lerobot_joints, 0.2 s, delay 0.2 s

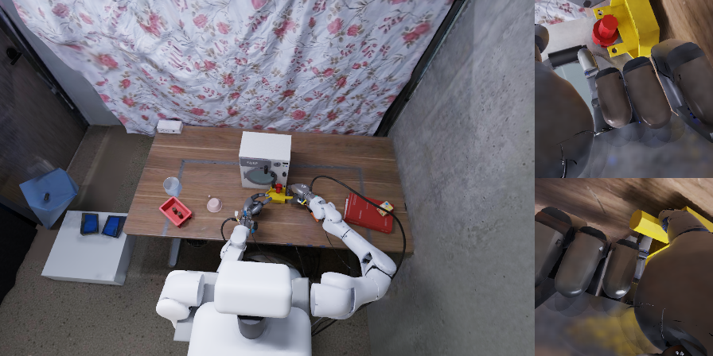R joints -30 -55 -54 -101 -15 -12 11, 567 -112 37, -1 29 -96, -100 1 1, 14, tips -58 -150 229, -60 -175 228, -25 -141 141, -5 -144 132, 11 -151 128. L joints 77 -1 18 -113 3 18 11, 514 -11 131, 42 -90 -5, 65 34 -68, 31, tips -71 143 216, -72 186 220, -35 149 126, -21 153 116, -2 162 108. Camera -126 -21 1383, 52 2 -86, 7 -100 2
{"right_j1.pos": -30.0, "right_j2.pos": -55.0, "right_j3.pos": -54.4, "right_j4.pos": -101.0, "right_j5.pos": -15.4, "right_j6.pos": -12.0, "right_j7.pos": 11.5, "right_grip.pos": 15, "right_thumb_x.pos": -58.0, "right_thumb_y.pos": -149.9, "right_thumb_z.pos": 229.2, "right_index_x.pos": -59.8, "right_index_y.pos": -174.6, "right_index_z.pos": 228.1, "right_middle_x.pos": -24.7, "right_middle_y.pos": -141.5, "right_middle_z.pos": 141.1, "right_ring_x.pos": -5.1, "right_ring_y.pos": -143.5, "right_ring_z.pos": 131.5, "right_little_x.pos": 10.8, "right_little_y.pos": -151.3, "right_little_z.pos": 128.2, "left_j1.pos": 76.6, "left_j2.pos": -1.3, "left_j3.pos": 17.8, "left_j4.pos": -112.6, "left_j5.pos": 3.5, "left_j6.pos": 18.4, "left_j7.pos": 11.4, "left_grip.pos": 33, "left_thumb_x.pos": -70.8, "left_thumb_y.pos": 143.3, "left_thumb_z.pos": 216.1, "left_index_x.pos": -71.7, "left_index_y.pos": 186.3, "left_index_z.pos": 219.9, "left_middle_x.pos": -34.8, "left_middle_y.pos": 149.2, "left_middle_z.pos": 125.5, "left_ring_x.pos": -21.5, "left_ring_y.pos": 153.5, "left_ring_z.pos": 116.2, "left_little_x.pos": -2.5, "left_little_y.pos": 162.2, "left_little_z.pos": 108.3}

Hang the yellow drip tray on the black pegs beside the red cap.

{"right_j1.pos": -29.0, "right_j2.pos": -54.1, "right_j3.pos": -54.5, "right_j4.pos": -99.4, "right_j5.pos": -15.4, "right_j6.pos": -11.3, "right_j7.pos": 11.9, "right_grip.pos": 0, "right_thumb_x.pos": -58.0, "right_thumb_y.pos": -149.9, "right_thumb_z.pos": 229.2, "right_index_x.pos": -59.7, "right_index_y.pos": -174.4, "right_index_z.pos": 228.0, "right_middle_x.pos": -24.7, "right_middle_y.pos": -141.5, "right_middle_z.pos": 141.1, "right_ring_x.pos": -5.1, "right_ring_y.pos": -143.5, "right_ring_z.pos": 131.5, "right_little_x.pos": 10.8, "right_little_y.pos": -151.3, "right_little_z.pos": 128.2, "left_j1.pos": 76.6, "left_j2.pos": -1.3, "left_j3.pos": 17.8, "left_j4.pos": -112.6, "left_j5.pos": 3.5, "left_j6.pos": 18.4, "left_j7.pos": 11.4, "left_grip.pos": 36, "left_thumb_x.pos": -70.7, "left_thumb_y.pos": 143.6, "left_thumb_z.pos": 216.0, "left_index_x.pos": -71.5, "left_index_y.pos": 185.9, "left_index_z.pos": 219.8, "left_middle_x.pos": -34.9, "left_middle_y.pos": 149.2, "left_middle_z.pos": 125.4, "left_ring_x.pos": -21.5, "left_ring_y.pos": 153.5, "left_ring_z.pos": 116.2, "left_little_x.pos": -2.5, "left_little_y.pos": 162.2, "left_little_z.pos": 108.3}
